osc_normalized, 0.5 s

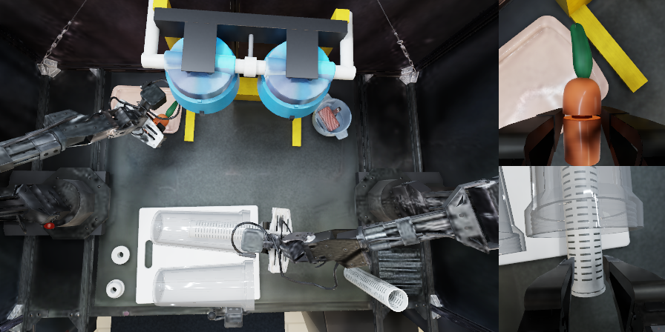R -87 -72 96, 3 39 -92, 100 -9 0, 30. L 228 230 68, 27 -22 -93, -66 -75 -1, 36. Camera -7 0 856, 14 -5 -99, -1 -100 5

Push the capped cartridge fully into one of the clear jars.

[-0.015, -0.346, 0.025, 0.296, -0.042, 0.030, 0.17, 0.160, 0.239, -0.008, -0.030, -0.019, -0.298, 0.29]
